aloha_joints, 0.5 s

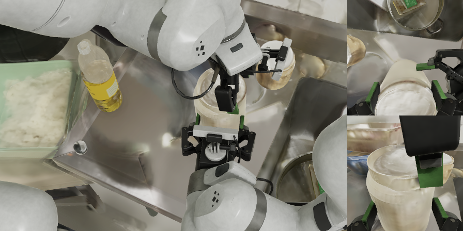R joints 22 54 47 -121 -142 92 143, 413 168 86, 94 27 -21, 27 -96 1, 91. L joints 15 5 -41 -140 -12 149 70, 448 138 141, 2 -19 -98, -99 -10 0, 89. Camera -13 -6 891, 42 29 -86, 41 -91 -11
[0.254, 0.089, -0.710, -2.438, -0.209, 2.599, 1.223, 0.97, 0.385, 0.939, 0.819, -2.107, -2.483, 1.605, 2.504, 1.00]

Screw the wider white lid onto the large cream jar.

[0.253, 0.090, -0.708, -2.437, -0.209, 2.599, 1.222, 1.00, 0.385, 0.938, 0.819, -2.108, -2.481, 1.605, 2.505, 1.00]
